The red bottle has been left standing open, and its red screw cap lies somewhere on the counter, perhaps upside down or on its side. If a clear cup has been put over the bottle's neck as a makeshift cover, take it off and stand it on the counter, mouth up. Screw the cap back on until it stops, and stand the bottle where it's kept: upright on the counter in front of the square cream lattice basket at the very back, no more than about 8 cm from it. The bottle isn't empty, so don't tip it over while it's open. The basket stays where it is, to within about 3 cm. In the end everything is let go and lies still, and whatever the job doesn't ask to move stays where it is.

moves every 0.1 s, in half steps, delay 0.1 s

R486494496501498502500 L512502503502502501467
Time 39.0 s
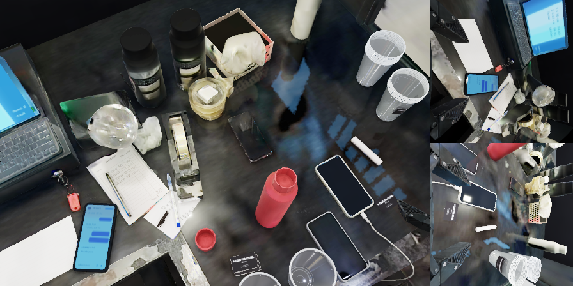C563 R601697323452560565579497561108e602687208 L414696271498558582600501501109e454686157

R475488493503496505500 L526504505502506499467
R444474483508492510500 L556512509507514498472
R421464477511488513500e485500465 L579516515509518496485
R399456469514484516500e481498454 L601528517510522492500e529480452
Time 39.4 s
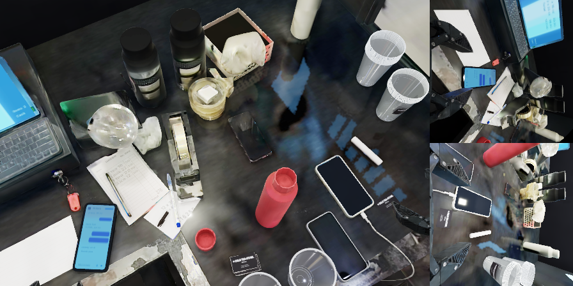C563 R593693321447554565577498564108e599688206 L421697273503554584600501495078e458686155

R392456461514484516500 L613528520512526493500e516474446
R382460460514482516500 L614534514512526495500
R380466462514480516500e471494453 L618532517512526495500
R376478461510480515500e497484448 L619532519512526493500e482480473
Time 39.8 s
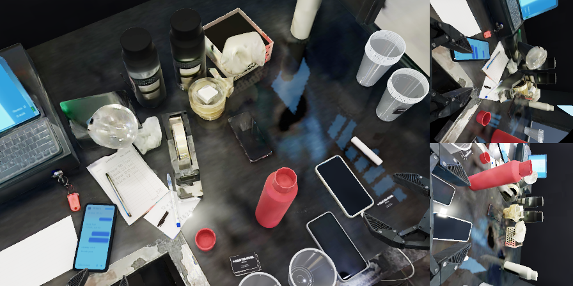C563 R570683314433540563568499573108e593688198 L443701278521545587597500477077e462682146

R375490456507478512500 L619530519512528493500e463484482
R385494459506478510500 L620532515510528494500
R398496465506482510500e514484471 L619530519512526495500
R428498475504488507500e527484478 L606524520512524495500e471506517
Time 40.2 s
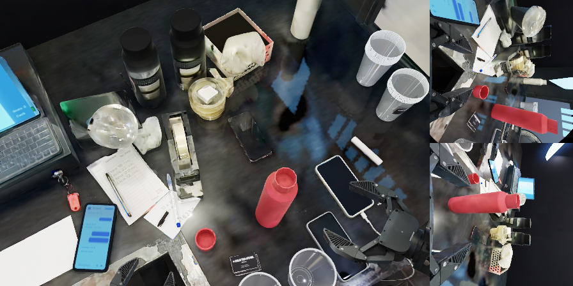C563 R547680307422529555557499582108e592686190 L467706282538535585591499459077e459680144

R454504479499490504500 L593520516510522494500e465508522
R478504490 L563514511507516498500
R493500496e536486495 L541510509505510497500
Re536486495 L519504505
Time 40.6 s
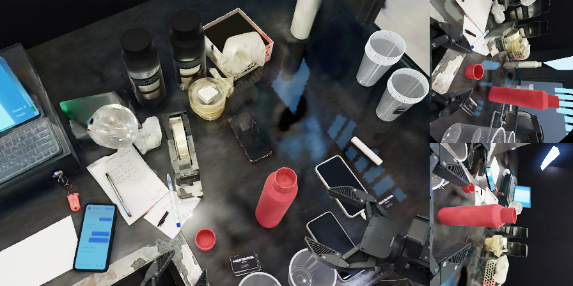C563 R539680304418527551553500585108e594684188 L482710285550529582586499448077e455681147

R501506496 L506502502e489500503
Le489498501
hold
hold
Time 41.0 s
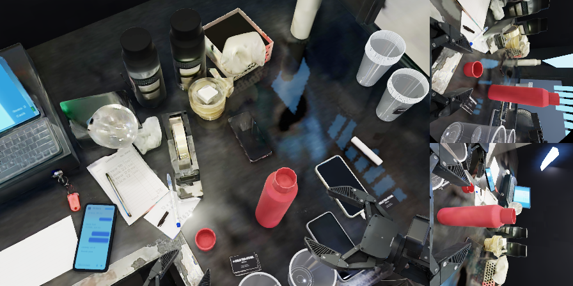C563 R538680304418526551553500585108e599683188 L485710285552528581585499447077e454681148

hold
R495504503 L501504504
R488506507 L502512509
R473508516e532496519 L506518518
R463510523e539496531 L508520525
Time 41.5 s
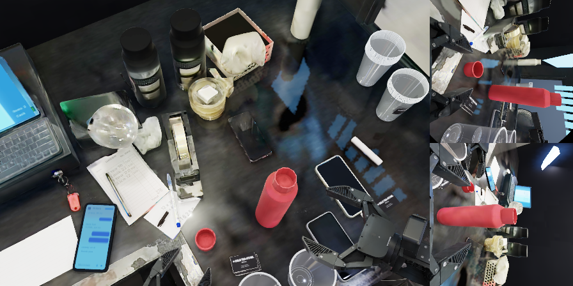C563 R537680305418527551553500585108e599683189 L485712287552528581584499446077e453682150

R452516525 L513516530e486512529
R443516528 L517514531e485512531
R445512527e514508547 L521512530
R452510525e521504545 L521510530
